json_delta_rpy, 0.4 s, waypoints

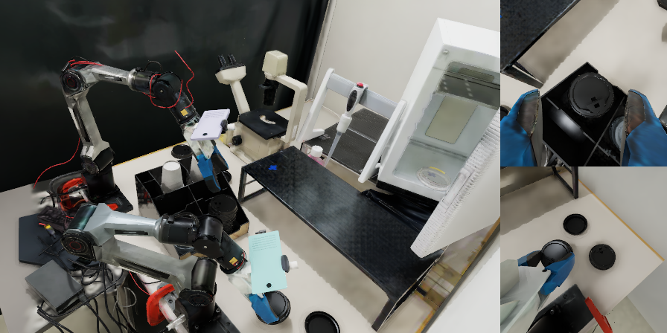R 134 -399 68, 49 -44 -75, -65 -76 2, 70. L 227 -55 195, 34 -45 -82, -79 -62 1, 95. Camera -299 -654 847, 59 54 -60, 74 -67 12

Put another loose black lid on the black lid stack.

{"right": {"position": {"x": 60.7, "y": 103.9, "z": 61.7}, "rotation": {"roll": -3.2, "pitch": -5.7, "yaw": 35.2}, "grip": 0.47}, "left": {"position": {"x": 10.7, "y": 126.8, "z": 56.7}, "rotation": {"roll": -10.0, "pitch": -7.1, "yaw": 13.7}}}
